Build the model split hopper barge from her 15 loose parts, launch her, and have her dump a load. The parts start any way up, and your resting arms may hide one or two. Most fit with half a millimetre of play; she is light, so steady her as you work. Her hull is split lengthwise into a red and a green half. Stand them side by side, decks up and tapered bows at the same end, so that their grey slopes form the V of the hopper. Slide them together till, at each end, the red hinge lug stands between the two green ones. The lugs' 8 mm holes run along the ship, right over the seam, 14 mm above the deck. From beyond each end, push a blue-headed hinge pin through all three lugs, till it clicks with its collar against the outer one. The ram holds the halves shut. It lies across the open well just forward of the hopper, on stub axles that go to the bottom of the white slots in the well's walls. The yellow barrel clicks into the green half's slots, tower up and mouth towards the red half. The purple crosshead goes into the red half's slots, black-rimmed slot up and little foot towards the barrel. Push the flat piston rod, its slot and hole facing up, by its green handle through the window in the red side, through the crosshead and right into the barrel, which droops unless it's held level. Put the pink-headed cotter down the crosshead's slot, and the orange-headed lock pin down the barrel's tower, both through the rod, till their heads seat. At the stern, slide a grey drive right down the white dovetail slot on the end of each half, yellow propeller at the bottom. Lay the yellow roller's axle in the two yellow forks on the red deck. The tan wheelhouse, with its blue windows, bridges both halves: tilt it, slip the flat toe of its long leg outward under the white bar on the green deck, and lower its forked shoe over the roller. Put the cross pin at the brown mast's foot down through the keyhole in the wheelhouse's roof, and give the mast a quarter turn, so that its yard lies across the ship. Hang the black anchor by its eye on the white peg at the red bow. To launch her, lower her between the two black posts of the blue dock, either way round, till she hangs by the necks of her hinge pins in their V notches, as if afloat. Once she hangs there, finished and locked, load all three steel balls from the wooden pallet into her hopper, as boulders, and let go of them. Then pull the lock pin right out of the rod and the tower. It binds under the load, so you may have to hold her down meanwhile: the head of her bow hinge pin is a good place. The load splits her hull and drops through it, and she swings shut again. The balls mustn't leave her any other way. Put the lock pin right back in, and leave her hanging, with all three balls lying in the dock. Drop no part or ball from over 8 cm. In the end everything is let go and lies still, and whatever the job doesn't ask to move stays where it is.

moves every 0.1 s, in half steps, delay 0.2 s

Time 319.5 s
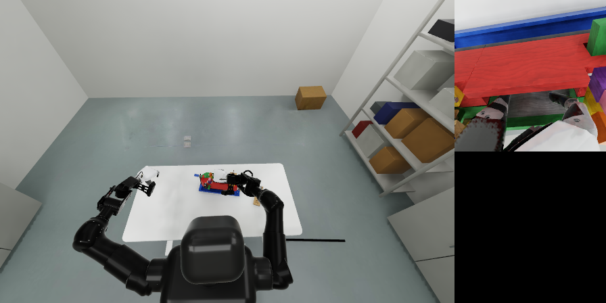C550 R493756400509594533404500527045e553681329 L392734388509598519537479590030e374673290

R504446496500502500500
R510424495
R528394498500508502500
R544378501498512502500
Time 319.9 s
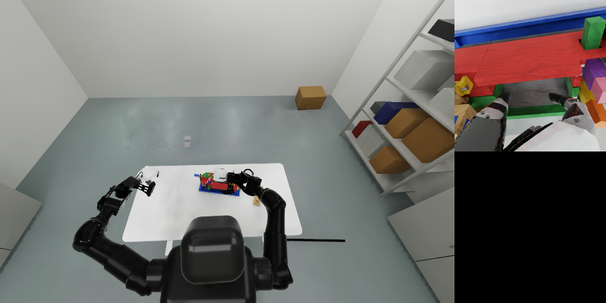C550 R493749399509594532404500527045e555677328 L392734388509598519537479590030e374673290

R562372504498514502500
R570376504500516502500
R594400504500518504500
R610420501498520504500
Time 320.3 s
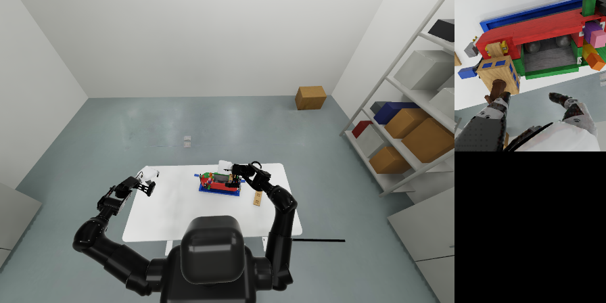C550 R502727398511595528406500535045e563664323 L392734388509598519537479590030e374673290

R630452500496522504500
R634474498496520506500
R636508498494522506500
R632532498494522504500
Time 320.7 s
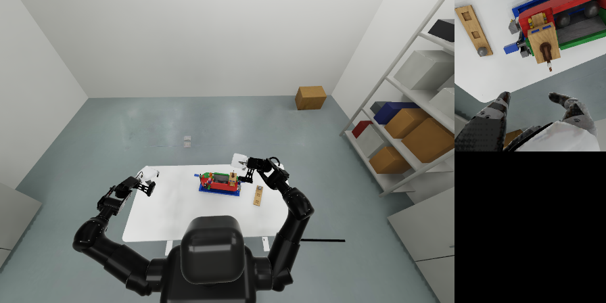C550 R523714398512596525411499546045e574658316 L392734388509598519537479590030e374673290

R615572495494520504500
R596596496494520504500
R575622493492520504500
R557630493492518504500
